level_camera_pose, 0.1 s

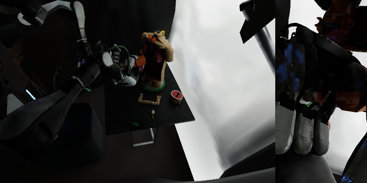R -11 423 545, 86 -14 48, -18 -98 5, 40, tips 51 111 75, 54 47 80, 28 80 14, 41 79 -2, 54 79 -14. L -154 368 616, 13 -99 0, 99 13 -10, 51, tips 38 -113 76, 38 -36 79, 23 -73 15, 37 -72 0, 52 -72 -12. Camera 630, -1 76 65, 100 2 0
R497606386586486548482402505040t500500500i500500500m500500500r500500500l500500500 L462592404513401500599513490051t500500500i500500500m500500500r500500500l500500500

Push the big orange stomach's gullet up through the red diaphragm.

R497611385593495538492401507023 L462592404513401500599513489057i500499500
